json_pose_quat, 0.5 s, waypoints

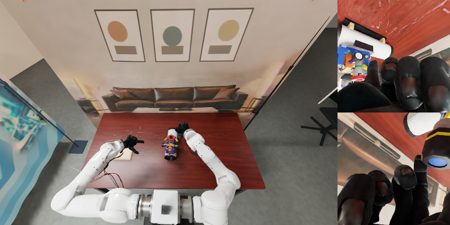R 500 -87 315, -3 16 -99, -99 -13 1, 33, tips -56 -132 168, -27 -170 163, -30 -151 102, -14 -149 95, -2 -130 70. L 412 254 246, -14 -40 -91, 94 -34 1, 73, tips -57 113 204, -34 196 198, -1 133 118, 2 131 100, 14 126 83. Camera -71 -30 1282, 63 4 -77, 4 -100 -2
{"right": {"position": [0.500, -0.087, 0.315], "rotation": [0.049, -0.749, 0.658, 0.062], "gripper": 0.033, "thumb": [-0.056, -0.132, 0.168], "index": [-0.027, -0.170, 0.163], "middle": [-0.030, -0.151, 0.102], "ring": [-0.014, -0.149, 0.095], "little": [-0.002, -0.130, 0.070]}, "left": {"position": [0.412, 0.254, 0.246], "rotation": [0.127, 0.801, 0.558, -0.175], "gripper": 0.073, "thumb": [-0.057, 0.113, 0.204], "index": [-0.034, 0.196, 0.198], "middle": [-0.001, 0.133, 0.118], "ring": [0.002, 0.131, 0.100], "little": [0.014, 0.126, 0.083]}}

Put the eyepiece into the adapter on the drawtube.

{"right": {"position": [0.512, -0.030, 0.310], "rotation": [0.050, -0.759, 0.646, 0.063], "gripper": 0.025, "thumb": [-0.057, -0.132, 0.168], "index": [-0.028, -0.171, 0.163], "little": [-0.003, -0.130, 0.070]}, "left": {"gripper": 0.075, "thumb": [-0.056, 0.113, 0.204]}}
